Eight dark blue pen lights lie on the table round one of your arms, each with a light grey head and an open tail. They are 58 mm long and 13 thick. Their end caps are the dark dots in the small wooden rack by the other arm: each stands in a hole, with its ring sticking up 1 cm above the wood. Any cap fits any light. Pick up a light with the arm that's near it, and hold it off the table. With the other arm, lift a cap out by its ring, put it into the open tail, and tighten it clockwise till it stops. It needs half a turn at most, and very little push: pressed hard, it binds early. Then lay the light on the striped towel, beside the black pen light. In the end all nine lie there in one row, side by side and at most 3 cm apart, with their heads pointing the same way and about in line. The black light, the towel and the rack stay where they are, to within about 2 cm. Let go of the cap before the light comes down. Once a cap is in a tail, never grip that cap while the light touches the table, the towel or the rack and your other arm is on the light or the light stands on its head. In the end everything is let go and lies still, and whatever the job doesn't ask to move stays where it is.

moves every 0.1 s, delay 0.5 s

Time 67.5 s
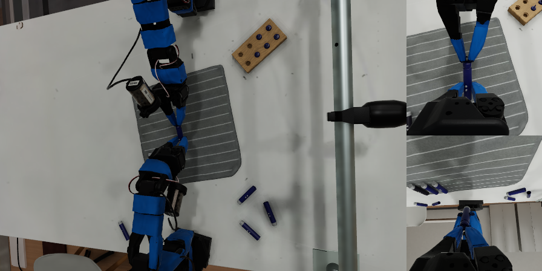C610 R440643241502550413400507501004 L440648234499587550400500498011

R499498498500510483497
R498498498500510483497
R498498498500510483497
R498498499500510483497
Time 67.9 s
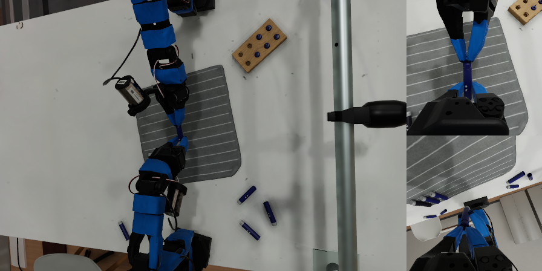C610 R440642240502549413406531515004 L440648234499587550400500498011

R498497499500510483497
R498497498499510483497
R498497498499510483497
R498497499499510482497
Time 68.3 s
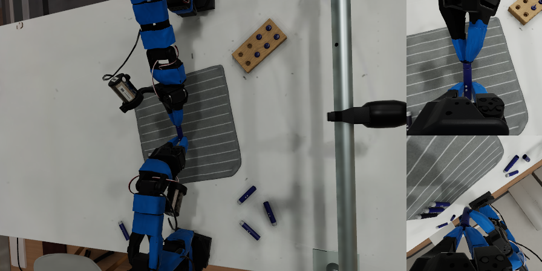C610 R440641240502549413420554528004 L440648234500587550400500498011

R498497499499510483497
R498498499500510483497
R497498499500510483497
R497497499499510483497
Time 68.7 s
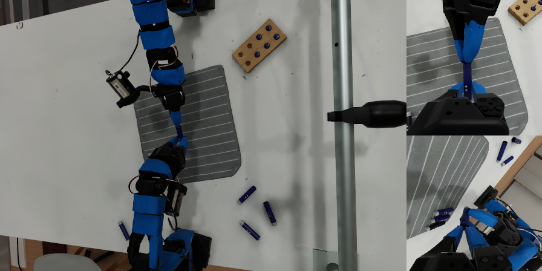C610 R439641239501549413441571539004 L440648234500587550400500498011

R498497499499510482497
R497498500499511482497
R497498500499510483497
R497498499499510483497
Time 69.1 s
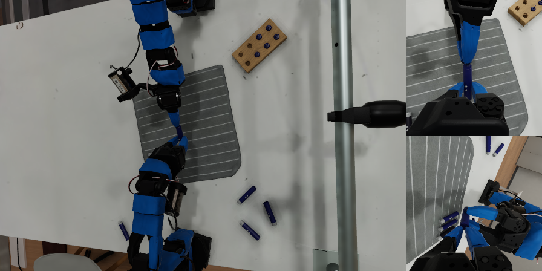C610 R438640239501549413467583546004 L440648234499586550400500498011

R497498500499510483497
R497498500499510483497
R497499500499510483497
R497499501499510482497
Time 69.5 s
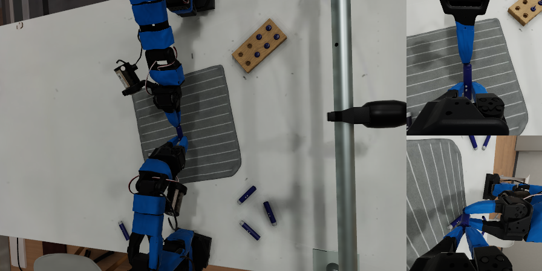C610 R437640239500549413497587549004 L440648234500586550400500498011

R498500501499510482497
R498500501499510483497
R498501501499510483497
R497501501499511482497
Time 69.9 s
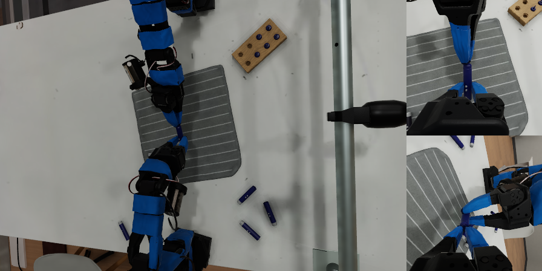C610 R436641239500549413526584548004 L440648234500586550400500498011

R500500500500500500497
R500500500500500500497
R499500500500503495497
R499500500500502497497
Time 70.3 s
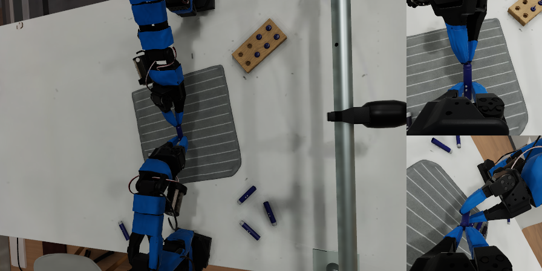C610 R435641239500550413552574542004 L440648234500586550400500498011

hold
hold
R499500501499505492497
R498501501499509485497
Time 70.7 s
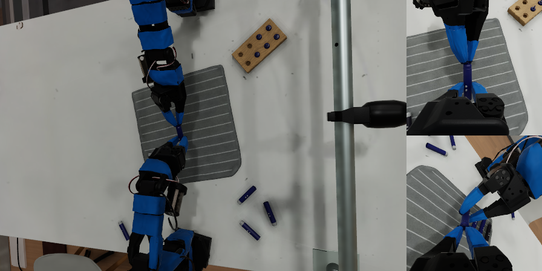C610 R435641239500550413560570540004 L440648234500586550400500498011

R498502501500510483497
R498501501499510483497
R498501501499510484497
R499502502499510483497
R499502502499510483497
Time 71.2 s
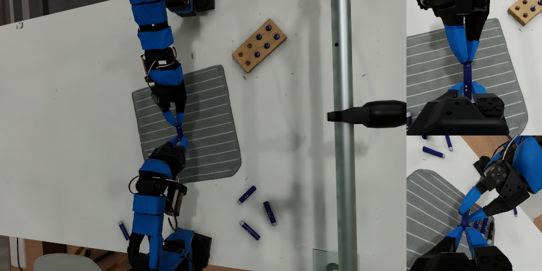C610 R435641239499550413568564536004 L440648234500586550400500498011

R499502501499510483497
R499501502499506490514
R499499503499502498511
R502494512503497504507 L496505492497495498490
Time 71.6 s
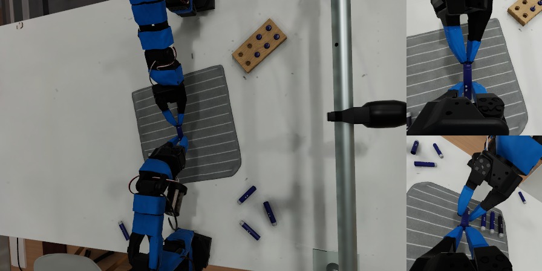C610 R434642240499550414586545526004 L440648234500586550400500498011

R504490521507494508500 L491510484494491497490
R509493518508491509500 L491515482487489496490
R513499512507490508500 L489515484483487495490
R516502509506489507500 L490510487485487495490
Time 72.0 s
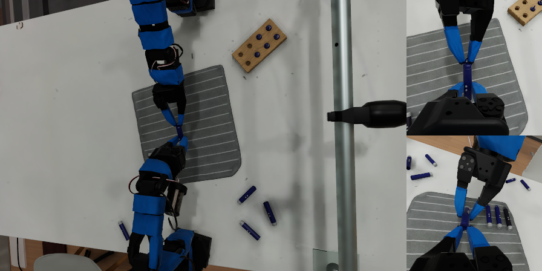C610 R434643240499550413594529516010 L440648234500586550400500498011

R518501506505488507500 L491508489487486496490
R518503507506488507500 L491508490488486496490
R518503507506488507500 L491509489488486496490
R517503508506487507500 L492508489487487496490
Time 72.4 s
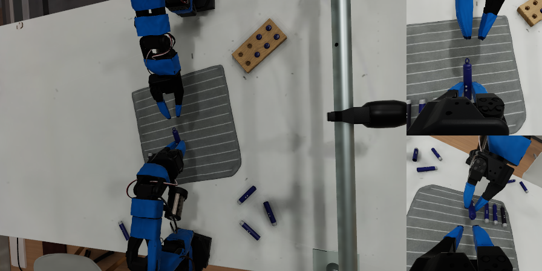C610 R435639245500554416590537524014 L438649231498589546401505486011

R517503508505487507500 L492508488487487496490
R516502508504487507500 L491508488488486497490
R516502508505487507500 L492508488487486497490
R516502508505488506500 L496506492491470494490
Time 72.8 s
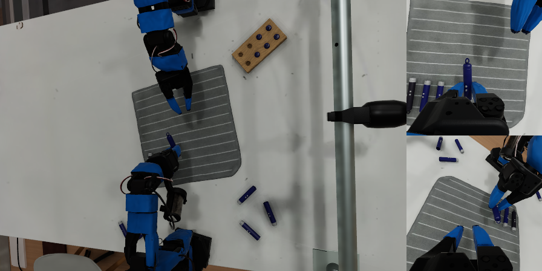C610 R441641248507562422580543541014 L434651228497594533407509465011

R515502508504487506500 L499505495496453493490
R514503510504487507500 L500505495497450493490
R514503510505487507500 L501504495497451493490
R514502510504487507500 L501504494497452493490
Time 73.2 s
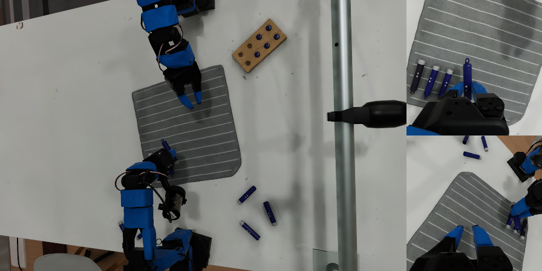C610 R447643251513569428567547557014 L431652225497598519416508446011

R513502511504487506500 L501504494498452493490
R513504512504487507500 L502505494498452493490
R513502511504486507500 L502505495497451493490
R512502511504487506500 L502505496497451493490
